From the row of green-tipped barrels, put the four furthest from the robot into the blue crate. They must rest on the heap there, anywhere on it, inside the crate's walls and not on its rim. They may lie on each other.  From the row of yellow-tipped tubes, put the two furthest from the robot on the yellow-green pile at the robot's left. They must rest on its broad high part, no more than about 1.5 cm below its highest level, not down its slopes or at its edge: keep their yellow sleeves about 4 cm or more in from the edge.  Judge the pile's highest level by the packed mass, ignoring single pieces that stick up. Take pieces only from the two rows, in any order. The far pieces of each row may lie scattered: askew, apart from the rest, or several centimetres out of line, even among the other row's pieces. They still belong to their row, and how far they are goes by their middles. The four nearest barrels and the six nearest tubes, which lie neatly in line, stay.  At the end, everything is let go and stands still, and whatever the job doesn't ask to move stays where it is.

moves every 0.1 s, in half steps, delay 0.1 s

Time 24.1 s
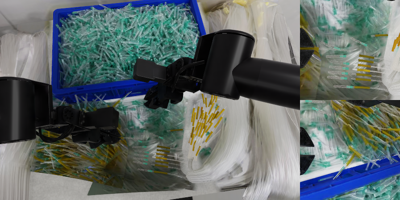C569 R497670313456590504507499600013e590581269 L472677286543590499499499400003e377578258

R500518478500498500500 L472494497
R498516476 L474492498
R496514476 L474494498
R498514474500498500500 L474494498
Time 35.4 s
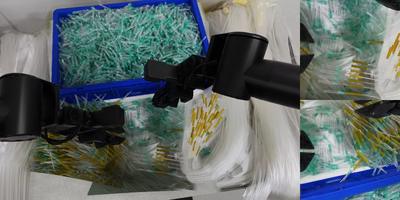C569 R504669314456590499499500600005e594580267 L478677287544590503506500400017e382575265

R506490522 L526512504
R506490522 L528512501
R506490522 L526512504
R506490524 L527510505500498500500
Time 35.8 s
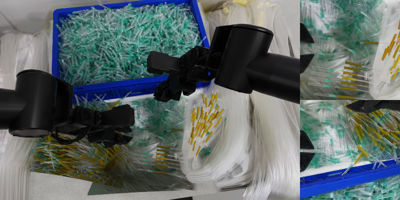C569 R505667318456590499499500600005e594579267 L483679288543590504508501400017e387574272

R508490523 L529510505
R508492521 L528510503
R506492524 L526512504
R506492524 L526512504498498500500
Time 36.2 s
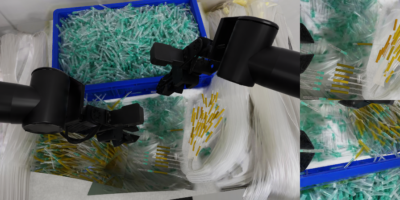C569 R507665323456590499499500600005e593578268 L489680290544590505509501400017e393575277

R506494524 L526510504
R508496523 L529510505
R508496523 L529510505
R508496523 L528510503500498502500
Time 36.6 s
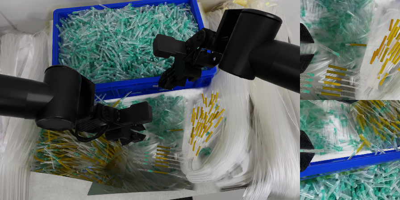C569 R509663327456590499499500600005e591578268 L495681291544590504510500400017e398575281

R506496524 L528510503
R506498524 L530510503
R508498523 L529512505
R508500523 L529512505500498500500
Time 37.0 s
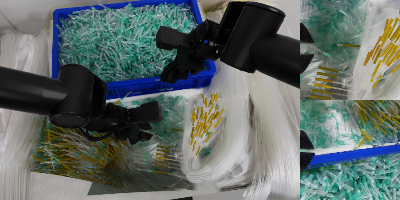C569 R511662332456590500499500600005e590578269 L500683292543590505511500401017e404576285

R508502523 L528510503
R506504522 L528510503
R508504521 L528510503500498500500
R508506521 L529510505
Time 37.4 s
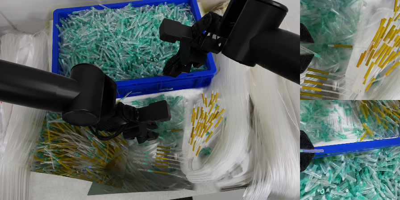C569 R513662337456590500499500600005e588578270 L506684293543590506512500401017e410577288

R508506521 L528510503
R506506522 L531510505500498500500
R506506522 L530510503
R508508521 L528510503
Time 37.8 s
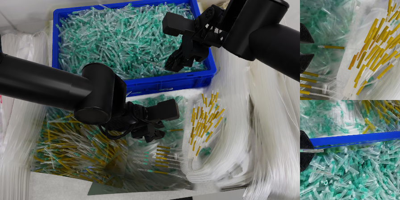C569 R515662342456590500499500600005e585579272 L511685294543590506513500401017e415579290

R508508519 L526510504
R506508518 L526510504
R505508516 L524510504
R505510514 L520508502500498500500
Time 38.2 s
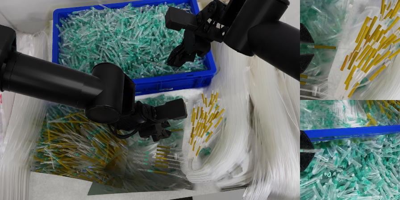C569 R517662346456590500499500600005e583581273 L516687295543590506513500401017e420580292

R503510512 L518508502
R503508510 L518508502
R503508510 L516506502
R503508510 L514506501
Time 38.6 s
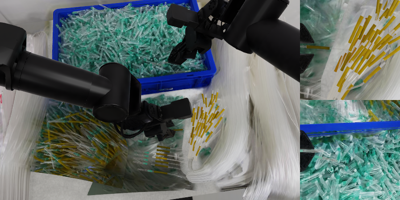C569 R518663349456590500499500600005e581582274 L519687295543590506514500401017e423581293

R501508508 L512506501
R501508506 L512506503
R500506504 L510504503
R500506502 L508504501
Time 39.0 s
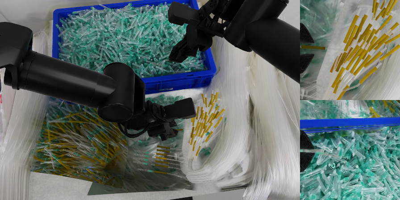C569 R519663351456590500499500600005e579583274 L521688296543590506514500401017e425582293

R500508502 L508506499
R500508504 L510506501
R500508504 L510504501
R500508504 L510504501
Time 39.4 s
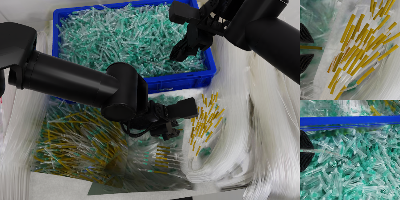C569 R519664352456590500499500600005e578584275 L523688296543590506514500401017e427582294

R500508504 L510506501
R500508504 L508506501
R500506504 L508506501
R500506504 L510504501
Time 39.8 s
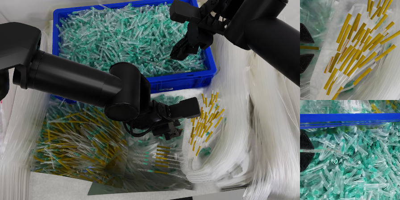C569 R520664353456590500499500600005e577585275 L525689296543590506514500401017e428583294

R498508504 L510504501
R498506500 L506504499
R498506498 L502504500
R498504496
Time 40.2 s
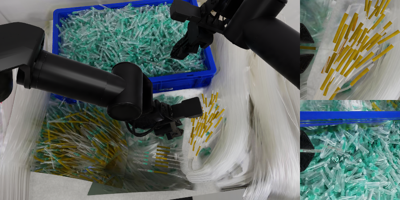C569 R520665354456590500499500600005e575585276 L526689296543590506514500401017e429583294

R498504496
R498504496
R498504498
R498504498
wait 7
R500508500 L504512502500504500500
R500516500 L508522503500508500500
R500520500 L508526501498508500500
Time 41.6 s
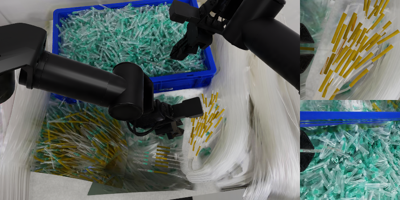C569 R520667354456590499499500600005e575586276 L527691297544590506511501401017e431584294

R500520500 L504526500
R500520500 L500526500
R500518500 L498522496
R500514502 L498516496
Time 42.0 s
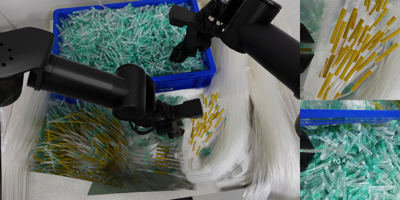C569 R520670354456590499499500600005e574588276 L528695297544590504510500401017e432586295

R500506502502500500514 L498508498500502502483
R500502500502500500514 L498504498500502502483
R500500500500500500512 L498502500500500500488
R506500503500502500505 L496502502
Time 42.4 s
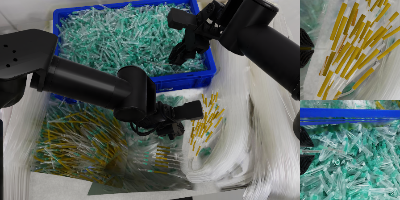C569 R519672354456590499498500600014e574589276 L528696296544590504509500400003e433587295

R504498504 L496502502
L496502502
L496502502
L496502502
R500492500 L486498501
R500486500 L480496500
